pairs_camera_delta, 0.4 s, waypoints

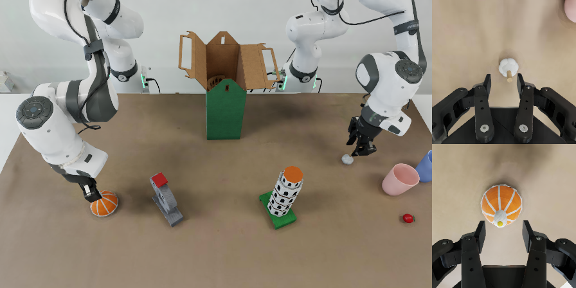R -350 133 833, -1 57 82, 48 72 -50, 51. L 470 15 996, -2 58 82, 8 82 -57, 44. Camera 878, 2 -58 -81

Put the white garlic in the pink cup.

R: position x=+0 y=+0 z=+0 rotation rx=-0.1 ry=-0.1 rz=+0.1 grip=-1 | L: position x=+0 y=+10 z=+3 rotation rx=-0.1 ry=+0.0 rz=-0.1 grip=+1
